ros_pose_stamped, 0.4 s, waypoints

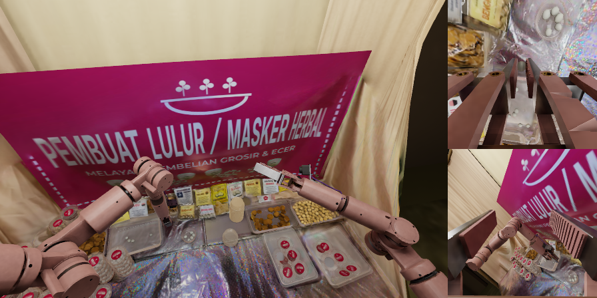R 450 -87 454, 46 88 13, 71 -28 -65, 68. L 516 219 93, 10 -2 -99, -91 -40 -8, 11. Base. Camera 57 1 833, 77 0 -63, 1 -100 0
right_pose: {position: {x: 0.4495, y: -0.0868, z: 0.4540}, orientation: {x: -0.649, y: -0.125, z: -0.467, w: 0.588}}
right_gripper: {position: 0.0682}
left_pose: {position: {x: 0.5159, y: 0.2191, z: 0.0928}, orientation: {x: -0.835, y: 0.549, z: -0.047, w: 0.019}}
left_gripper: {position: 0.0109}
base: {forward: 0.0000, left: 0.0000, turn_left: 0.000}

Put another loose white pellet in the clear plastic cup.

right_pose: {position: {x: 0.4498, y: -0.0870, z: 0.4538}, orientation: {x: -0.649, y: -0.125, z: -0.467, w: 0.588}}
right_gripper: {position: 0.0688}
left_pose: {position: {x: 0.4997, y: 0.1577, z: 0.0533}, orientation: {x: -0.856, y: 0.503, z: -0.118, w: 0.011}}
left_gripper: {position: 0.0062}
